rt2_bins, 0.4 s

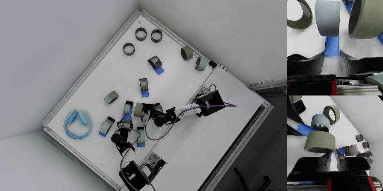R 293 -14 103, 90 26 -34, 41 -74 53, 14. L 325 133 23, 48 -78 -40, -85 -52 0, 54. Camera 292 -6 1184, 4 -6 -100, -78 -62 1

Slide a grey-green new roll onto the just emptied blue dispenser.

0 133 131 120 128 127 129 255 128 128 128 128 128 128 173
